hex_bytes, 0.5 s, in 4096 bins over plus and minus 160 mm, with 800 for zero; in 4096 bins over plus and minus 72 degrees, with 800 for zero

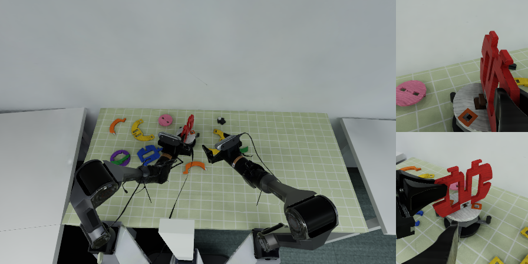R 87 771 465, -52 34 79, 83 -1 55, 98. L -51 803 510, 35 26 90, 93 0 -37, 8. Camera 944, 2 83 55, 100 -2 0

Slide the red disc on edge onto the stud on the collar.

7FC80280280080080005B7F679B803803802803FFF
